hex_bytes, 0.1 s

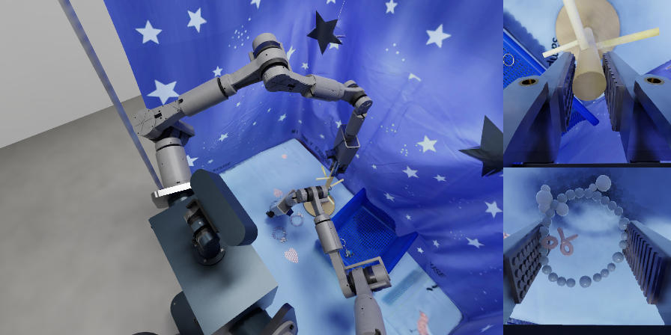R 101 1085 557, -19 92 34, -69 12 -72, 51. L 308 849 589, -1 100 0, -3 -1 100, 19. Camera 1117, 0 82 58, 100 0 0

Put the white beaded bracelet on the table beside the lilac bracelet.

7F780780E8008008006D3800800800800800800D74
